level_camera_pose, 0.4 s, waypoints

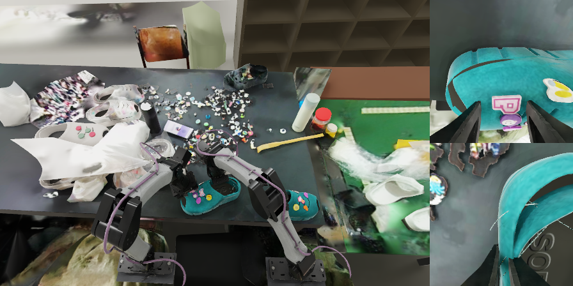R 20 941 428, 12 99 4, 32 0 -95, 6. L -100 911 364, 30 95 2, 88 -28 38, 42. Camera 1007, 0 83 55, 100 0 0
R505735357512599504532500405006 L475728341530595502588472538042

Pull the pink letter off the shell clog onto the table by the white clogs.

R505735357512599503531499405000 L476730342530595501588472538042
